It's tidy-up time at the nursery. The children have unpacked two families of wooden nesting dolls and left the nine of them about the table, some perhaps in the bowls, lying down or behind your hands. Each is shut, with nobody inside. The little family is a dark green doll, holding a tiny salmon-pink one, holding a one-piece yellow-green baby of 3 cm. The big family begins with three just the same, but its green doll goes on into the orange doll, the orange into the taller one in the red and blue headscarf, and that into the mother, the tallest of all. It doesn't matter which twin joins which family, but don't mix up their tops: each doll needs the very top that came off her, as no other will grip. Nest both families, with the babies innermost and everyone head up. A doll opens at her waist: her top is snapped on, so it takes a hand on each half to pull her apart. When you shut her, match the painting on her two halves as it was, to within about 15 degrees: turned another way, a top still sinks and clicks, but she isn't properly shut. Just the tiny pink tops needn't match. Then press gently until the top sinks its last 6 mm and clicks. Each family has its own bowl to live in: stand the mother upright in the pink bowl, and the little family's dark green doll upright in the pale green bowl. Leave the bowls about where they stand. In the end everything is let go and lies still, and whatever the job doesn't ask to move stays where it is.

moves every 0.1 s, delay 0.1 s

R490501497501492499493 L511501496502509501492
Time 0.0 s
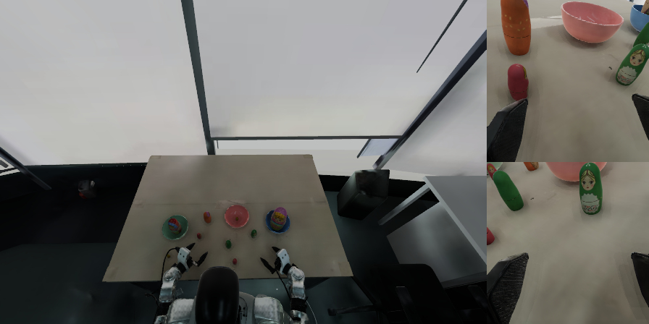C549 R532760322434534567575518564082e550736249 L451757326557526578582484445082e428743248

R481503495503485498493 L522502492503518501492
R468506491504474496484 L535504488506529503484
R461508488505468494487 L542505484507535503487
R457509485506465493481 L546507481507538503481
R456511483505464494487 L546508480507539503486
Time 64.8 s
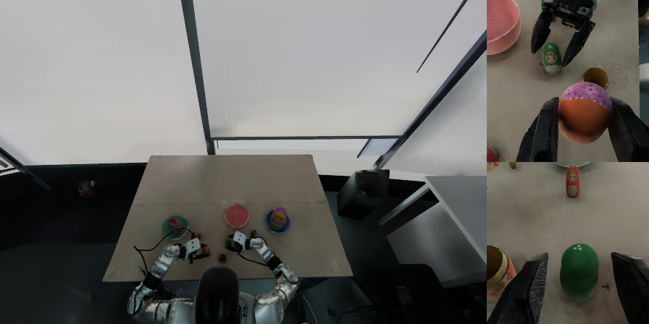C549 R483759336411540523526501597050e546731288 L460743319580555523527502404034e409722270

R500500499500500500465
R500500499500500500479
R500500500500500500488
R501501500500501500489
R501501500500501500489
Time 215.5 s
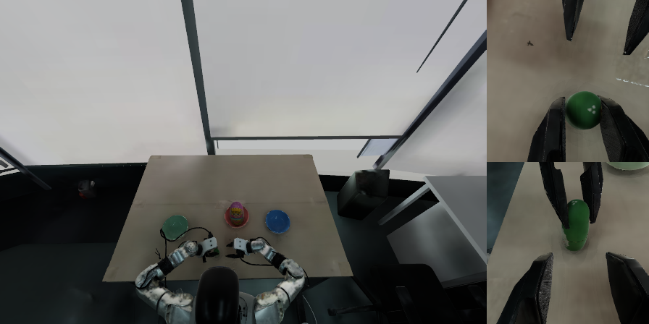C549 R483756325409542501500500600042e552722291 L469759323565574518526501403024e412716285

L501484501
L501491500
L502495500
L502495501
L501496501
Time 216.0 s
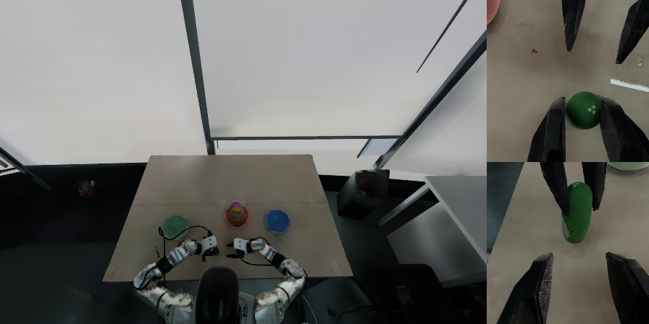C549 R483756325409542501500500600042e552722291 L469755324565574519526501404024e412714286

L501496501
L501497500
L501498500
L500498500
L500499501
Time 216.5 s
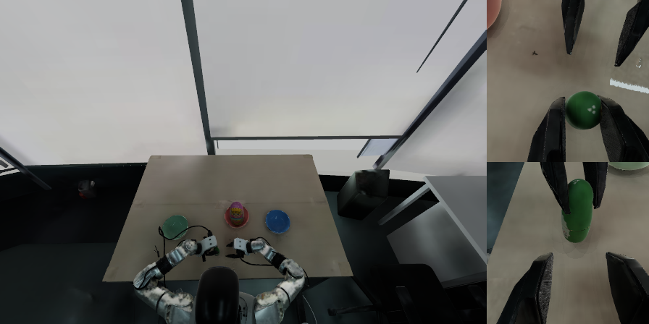C549 R483756325409542501500500600042e552722291 L470754324565573519526501403024e411714285

hold
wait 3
L488496507500496500490
L476491513500492500490
L458484522500485500490
L449480527499482499490
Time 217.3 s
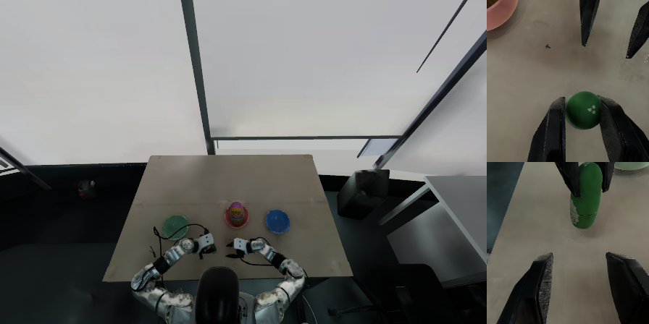C549 R483756325409542501500500600042e552722291 L464752327564574523532502405024e410712284

L442478532500479499490
L440479533500479499490
L438483533500478499490
L436486534500478500490
L433491535500477501490
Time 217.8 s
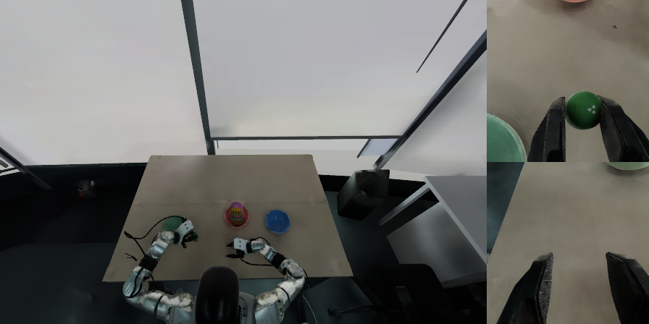C549 R483756325409542501500500600042e552722291 L441743339555573540558501419024e408706281

L431495535500477501490
L436502529499479501490
L439505525498480502490
L459509513498487502490
L477512504498494502490
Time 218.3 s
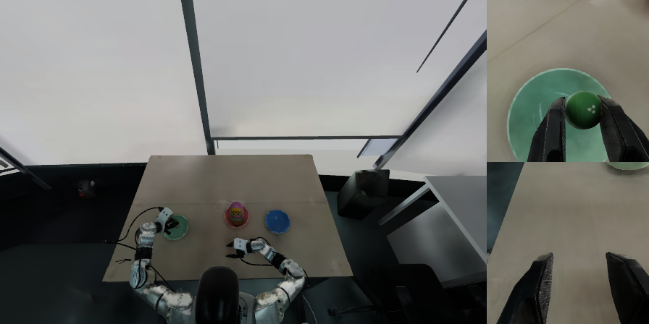C549 R483756325409542501500500600042e552722291 L417741354541571556580501440024e411706288

L490509498498498502490
L496506498
L497504498
L497503498
L497503498
L498503498
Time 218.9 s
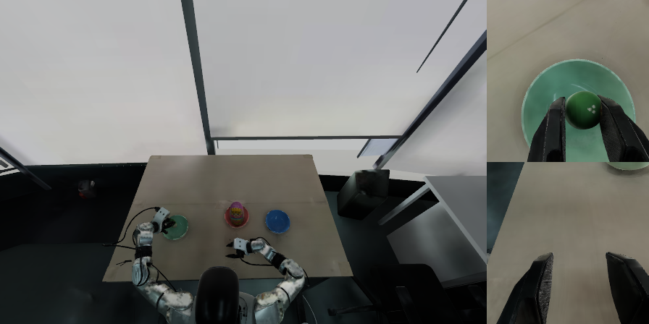C549 R483756325409542501500500600042e552722291 L414743355539572557582501443024e412707289

L498502498
L499501499
hold
hold
hold
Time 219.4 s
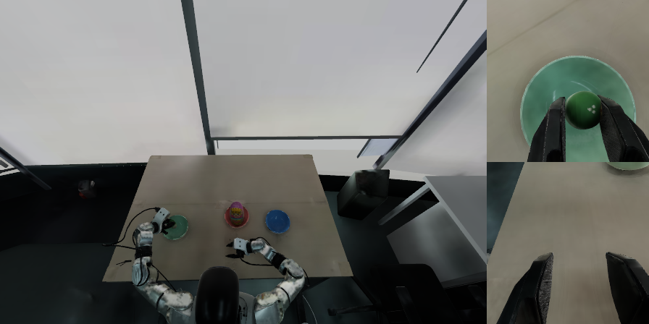C549 R483756325409542501500500600042e552722291 L413743354538573556582501443024e412707289

hold
L500512500
L500522500
L501521502
L502516503
L501513503
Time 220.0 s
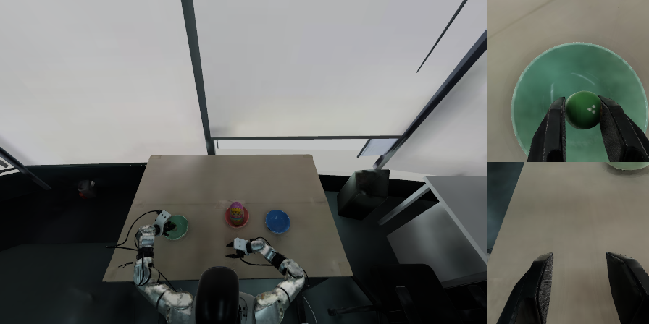C549 R483756325409542501500500600042e552722291 L413750354537574555582501443024e413710289

L500513502
L501509502
L500508501
L501507501
L501507502
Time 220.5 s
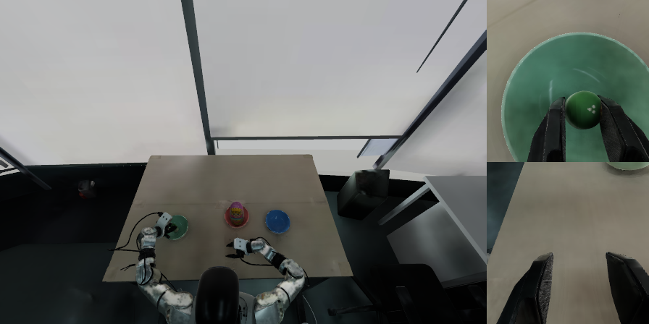C549 R483756325409542501500500600042e552722291 L413755354538574556582501443024e414712290

L501508501
L500508501
L500507501
L501504501
hold
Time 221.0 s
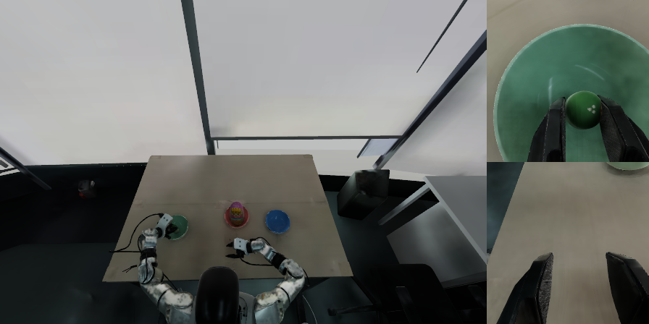C549 R483756325409542501500500600042e552722291 L413758354538574556582502443024e415714291

L502500500501501500528
L501500501501501500528
L501500501500500500518
hold
L502499501
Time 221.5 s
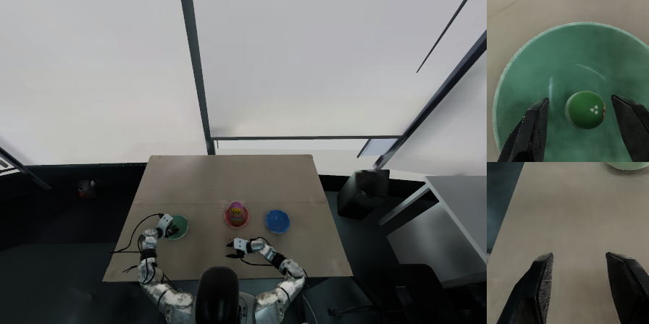C549 R483756325409542501500500600042e552722291 L413759354537574556582502443049e415714291

L502499501
hold
hold
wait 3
L500497498
L499495496
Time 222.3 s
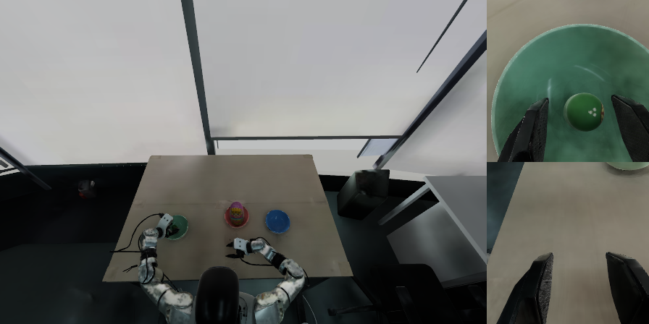C549 R483756325409542501500500600042e552722291 L413758354537574556582502443049e415714291

L497490492
L494487490
L492479486
L491473483
L492473484
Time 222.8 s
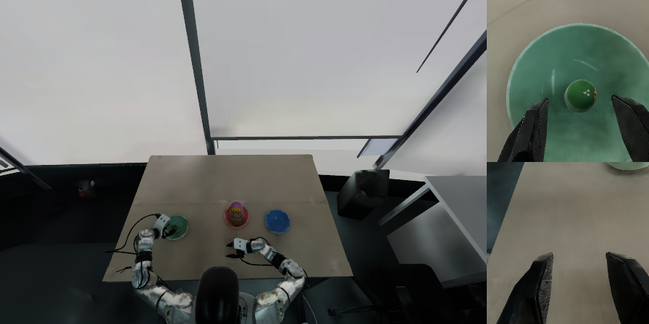C549 R483756325409542501500500600042e552722291 L411754351537574556582503443049e412711287

L496478488
L499488493
L499496496
L499500498
L498500498
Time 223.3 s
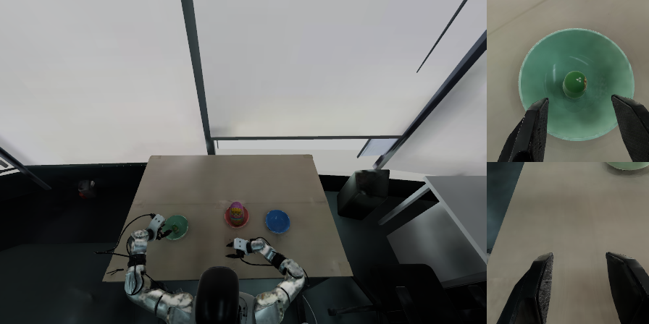C549 R483756325409542501500500600042e552722291 L409745347537574556582503442049e409707282

L497500498
L497500498
L498499499
hold
hold
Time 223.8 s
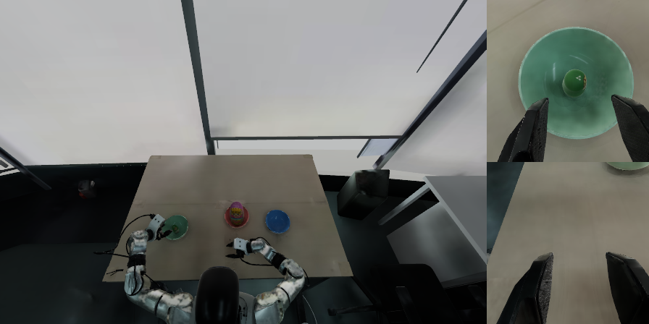C549 R483756325409542501500500600042e552722291 L409745347537574556582502443049e408707282

hold
hold
hold
hold
hold
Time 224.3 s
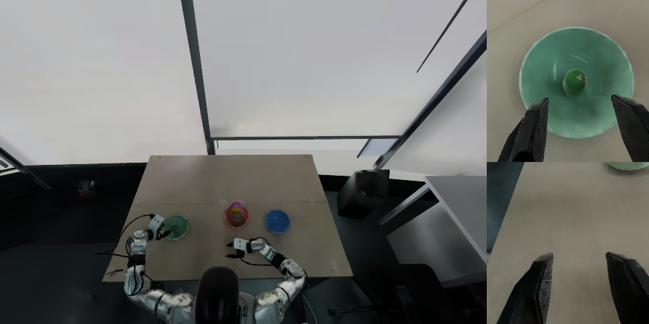C549 R483756325409542501500500600042e552722291 L409745347537574556582502443049e408707282

hold
hold
hold
hold
hold
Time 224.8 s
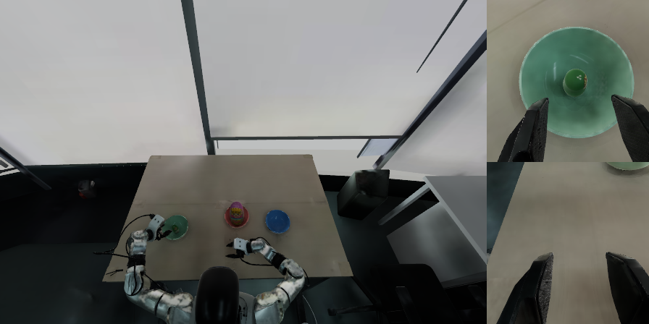C549 R483756325409542501500500600042e552722291 L409745347537574556582502443049e408707282

hold
hold
hold
hold
hold
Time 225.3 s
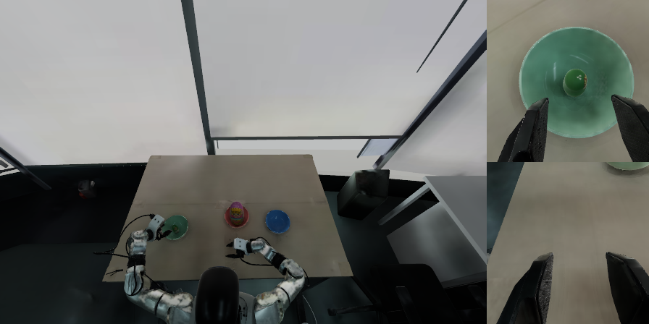C549 R483756325409542501500500600042e552722291 L409745347537574556582502443049e408707282

done
